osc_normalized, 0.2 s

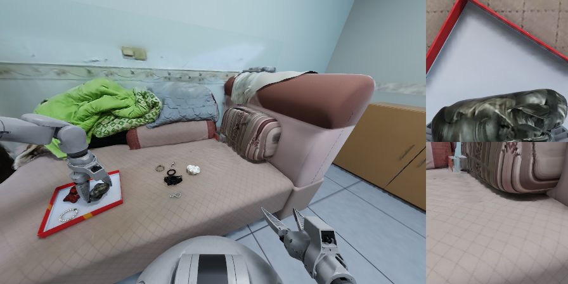R 335 -263 126, 93 -1 -38, 0 -100 1, 119. L 456 567 58, 6 11 -99, -93 37 -1, 91. Base. Camera 35 22 592, 88 -2 -48, 0 -100 4

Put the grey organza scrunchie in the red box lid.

[0.000, 0.000, 0.000, 0.000, 0.000, 0.000, -0.98, -0.031, 0.011, -0.078, 0.002, 0.014, 0.004, -0.87, 0.000, 0.000, 0.000]
